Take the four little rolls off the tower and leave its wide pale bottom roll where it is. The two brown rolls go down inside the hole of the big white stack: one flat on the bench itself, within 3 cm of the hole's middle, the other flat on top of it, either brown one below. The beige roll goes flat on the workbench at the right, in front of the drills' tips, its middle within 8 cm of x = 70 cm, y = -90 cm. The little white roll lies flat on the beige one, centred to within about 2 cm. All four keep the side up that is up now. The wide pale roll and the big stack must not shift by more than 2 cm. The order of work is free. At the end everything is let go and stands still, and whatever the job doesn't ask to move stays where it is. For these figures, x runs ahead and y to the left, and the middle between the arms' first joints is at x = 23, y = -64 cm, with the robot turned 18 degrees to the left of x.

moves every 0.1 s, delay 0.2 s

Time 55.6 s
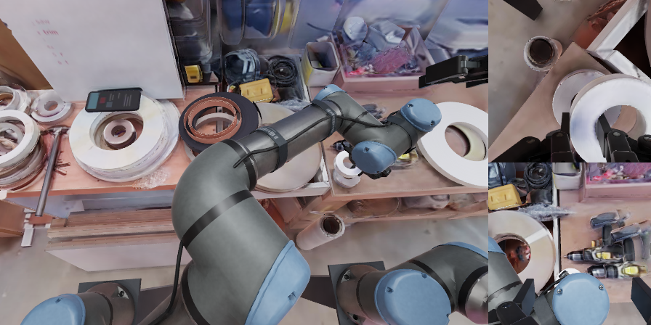C566 R598591336497588547600501505087 L601688328500600500430500571026

L501521499
L500518499
L500510499
L500507500
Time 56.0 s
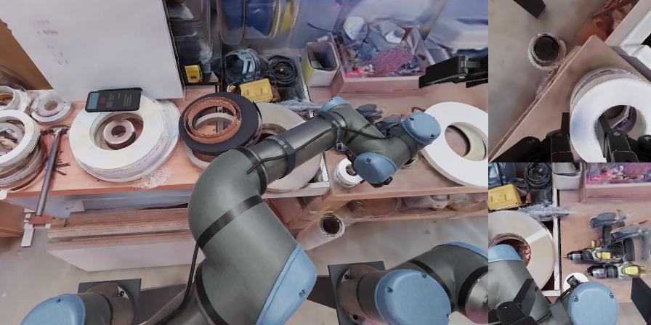C566 R598591336497588547600501505087 L605696326500600500430500571026

L500503500500500500522
L500501500500500500522
L500501500500500500522
L500501500500500500514
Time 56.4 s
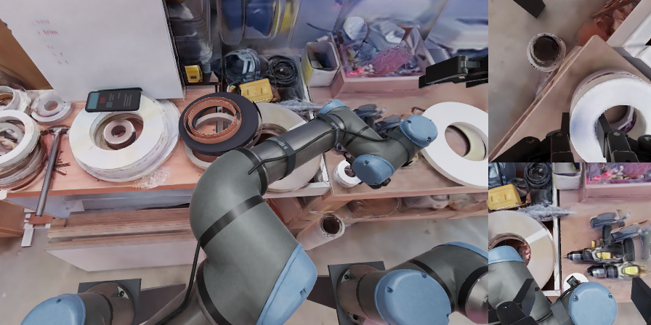C566 R598591336497588547600501505087 L605698326500600500430500571030

hold
hold
hold
L500492500
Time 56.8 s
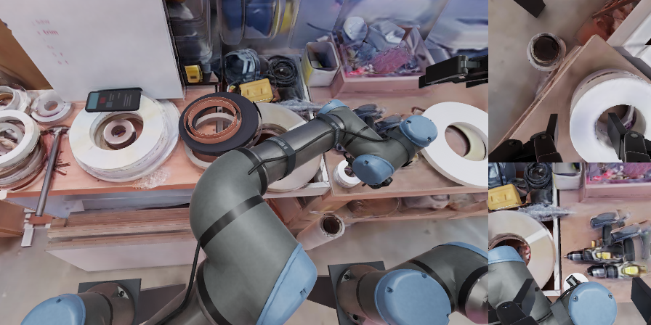C566 R598591336497588547600501505087 L605698326500600500430500571048

L499483500
L495464502500500500540
L492449504500500499540
L472454510500500500538
L456467515500500500526
L455482515500500500514
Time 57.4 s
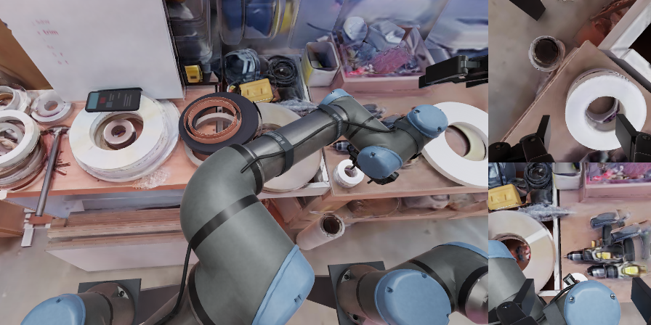C566 R598591336497588547600501505087 L602686327500600500430500571067

L469486512
L486493505
L494496502
L500497501
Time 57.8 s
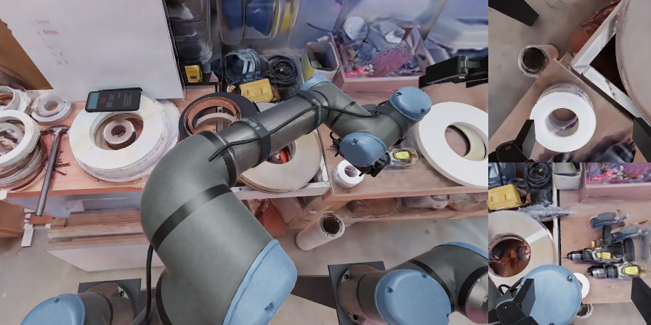C566 R598591336497588547600501505087 L589680331500600499430500571087

L500497501
L500497501
L500497501
L500497501
L500498500
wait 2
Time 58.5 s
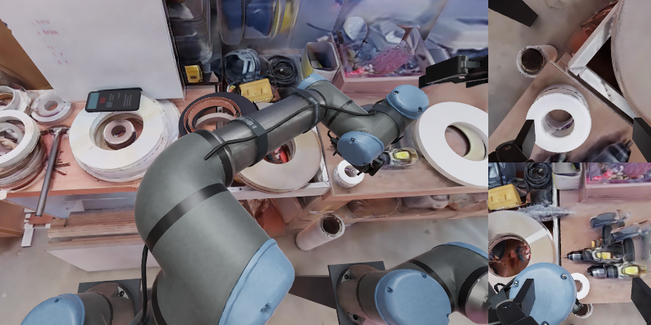C566 R598591336497588547600501505087 L588679331500600499430500571087

hold
hold
hold
hold
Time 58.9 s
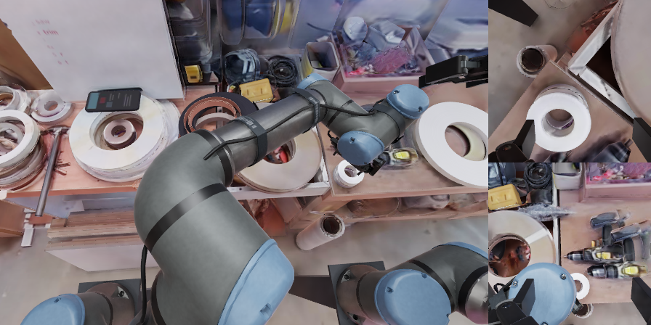C566 R598591336497588547600501505087 L588679331500600500430500571087

hold
hold
hold
hold
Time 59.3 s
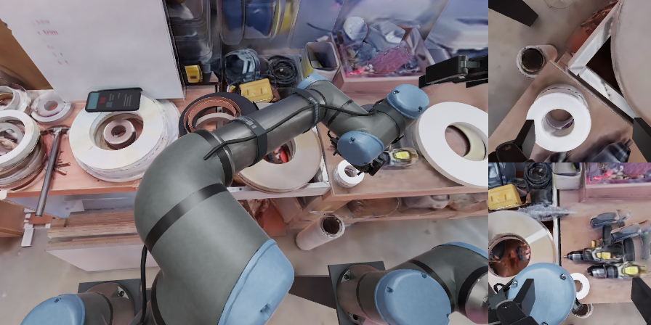C566 R598591336497588547600501505087 L588679331500600500430500571087

hold
hold
hold
hold
